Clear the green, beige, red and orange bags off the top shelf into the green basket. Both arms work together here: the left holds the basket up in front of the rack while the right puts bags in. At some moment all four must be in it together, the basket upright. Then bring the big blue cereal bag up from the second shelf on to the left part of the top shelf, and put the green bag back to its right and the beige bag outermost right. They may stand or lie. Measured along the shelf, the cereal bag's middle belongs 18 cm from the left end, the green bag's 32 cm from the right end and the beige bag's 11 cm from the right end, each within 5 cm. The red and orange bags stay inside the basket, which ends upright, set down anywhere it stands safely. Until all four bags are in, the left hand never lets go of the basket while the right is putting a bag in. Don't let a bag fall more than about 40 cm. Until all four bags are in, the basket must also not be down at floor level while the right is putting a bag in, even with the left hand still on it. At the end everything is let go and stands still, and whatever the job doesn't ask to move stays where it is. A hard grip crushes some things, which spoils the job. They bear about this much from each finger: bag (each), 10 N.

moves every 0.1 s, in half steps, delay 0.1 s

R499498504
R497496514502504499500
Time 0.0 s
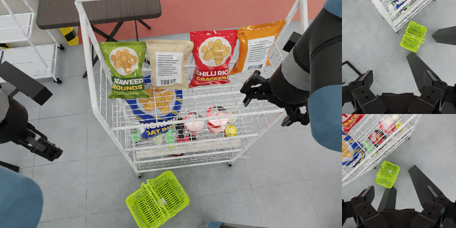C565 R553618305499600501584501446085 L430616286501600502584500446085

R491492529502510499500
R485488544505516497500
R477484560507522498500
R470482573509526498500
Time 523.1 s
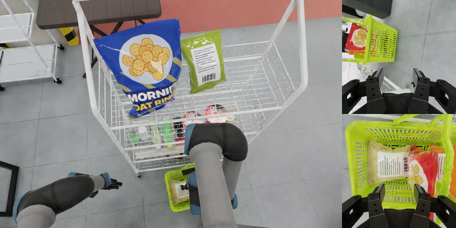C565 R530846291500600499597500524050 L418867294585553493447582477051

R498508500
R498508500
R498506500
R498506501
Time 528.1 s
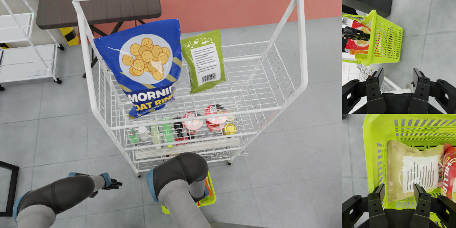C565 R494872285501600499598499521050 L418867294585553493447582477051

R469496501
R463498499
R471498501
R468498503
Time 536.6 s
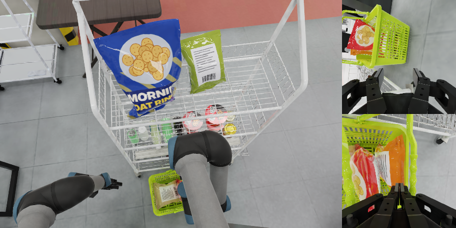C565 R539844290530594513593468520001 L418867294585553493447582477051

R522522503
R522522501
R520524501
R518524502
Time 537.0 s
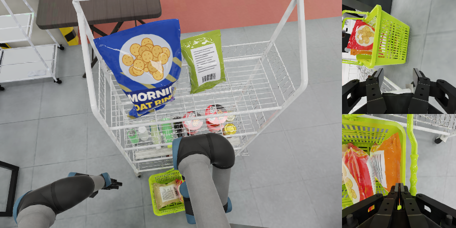C565 R543848291531594514592466520001 L418867294585553493447582477051

R506514499
R496506499499502504499
R484496496498502508499
R478488497498500510499
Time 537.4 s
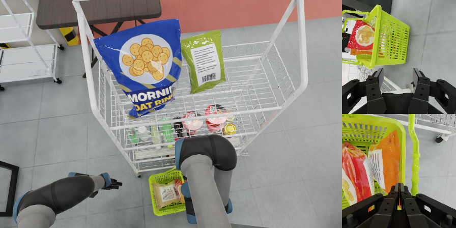C565 R544850291530594513593468519001 L418867294585553493447582477051

R474480498498500508499
R473480500500500508499
R471482499500500508499
R470484497500500508499
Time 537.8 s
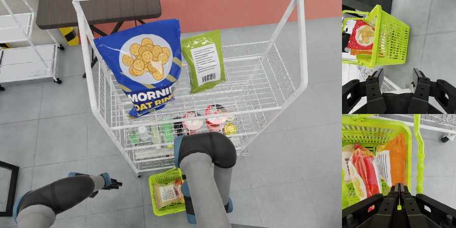C565 R539847290525596512594473519001 L418867294585553493447582477051

R468484496498500508499
R476488498499500506499
R476490498499498506499
R474492498498500508499
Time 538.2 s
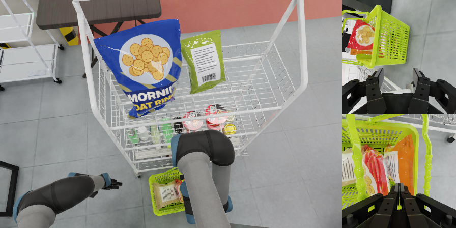C565 R535845289521597511595477520001 L418867294585553493447582477051

R470492497498500508499
R469492499498500508499
R467490498499498506499
R466488496498500508499
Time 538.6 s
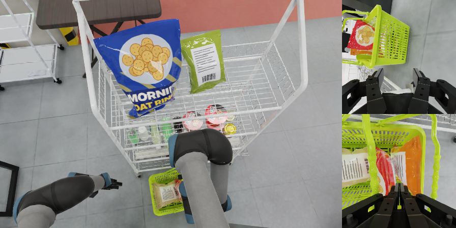C565 R530844289516598510596482520001 L418867294585553493447582477051

R468488496499500506499
R467488498499500506499
R467486498497500505499
R466486498497500505499
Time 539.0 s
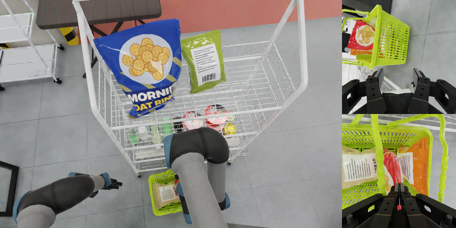C565 R524842288513599509597486520001 L418867294585553493447582477051

R476490498
R475492500
R474492498500500502499
R466490498
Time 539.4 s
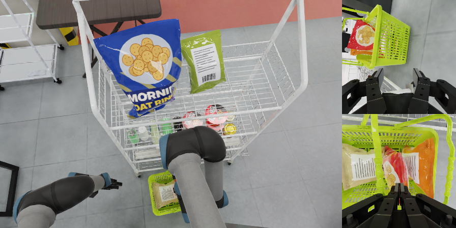C565 R520840288511599508597488520001 L418867294585553493447582477051

R466490496
R474492498
R474494496500500502499
R472494497
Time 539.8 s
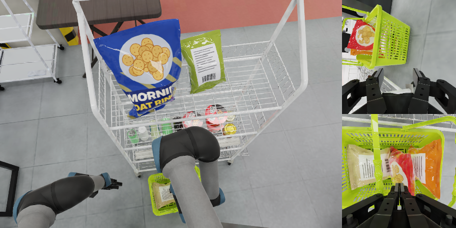C565 R514839287510599507597489520001 L418867294585553493447582477051

R466494496
R466494496
R474496498
R473498500500500502499
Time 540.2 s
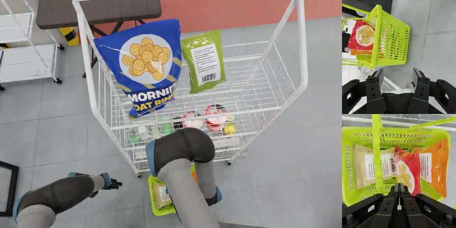C565 R509838286509599507597490520001 L418867294585553493447582477051

R471500501499500504499
R463500499501500506499
R463500499501498506499
R471500501
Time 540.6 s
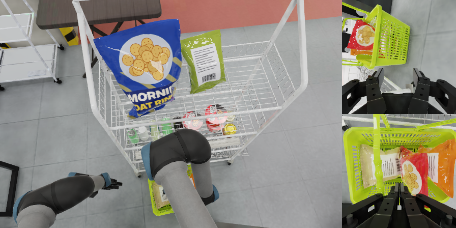C565 R505838285507600506598492520001 L418867294585553493447582477051

R471502501499500506499
R469504501501500506499
R463506499500500508499
R463506499500500508499
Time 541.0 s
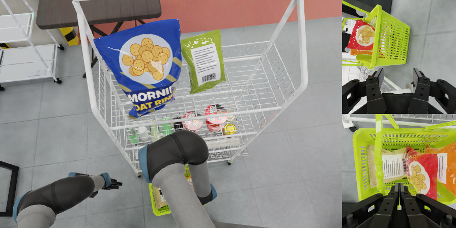C565 R500838285503600506598496520001 L418867294585553493447582477051

R474506498499500506499
R474510498
R474514496
R468516494500500502499
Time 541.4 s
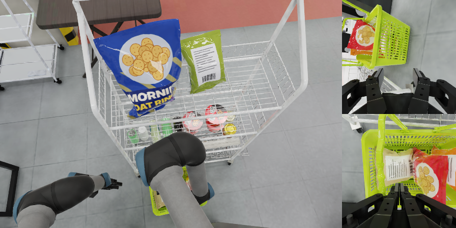C565 R495839284500600505598499520001 L418867294585553493447582477051

R471516493
R477512494
R479514493
R477516492
